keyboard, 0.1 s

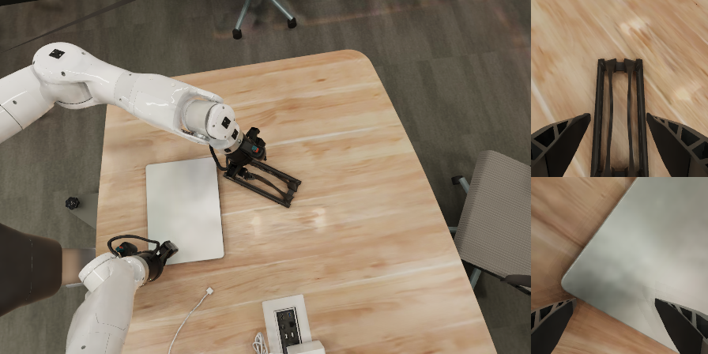R -279 944 -19, 16 97 16, 69 -23 68, 82. L -16 859 239, 42 88 -20, -45 1 -90, 58. Camera 971, 1 97 24, 100 -1 0

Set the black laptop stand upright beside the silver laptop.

L> d2 f8 s1
